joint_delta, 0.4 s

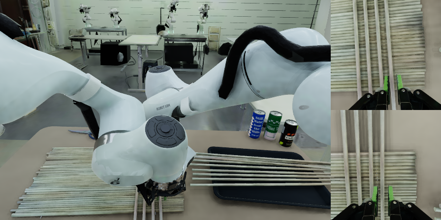R joints 29 29 9 -94 -14 130 43, 575 9 50, 17 1 -99, 7 -100 0, 18. L joints -42 1 -12 -136 36 145 -88, 348 -6 47, 39 3 -92, 6 -100 -1, 17. Camera -89 -15 554, 89 0 -45, 1 -100 2

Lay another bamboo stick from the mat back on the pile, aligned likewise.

R502516496488493529508499 L505526503492538531471499
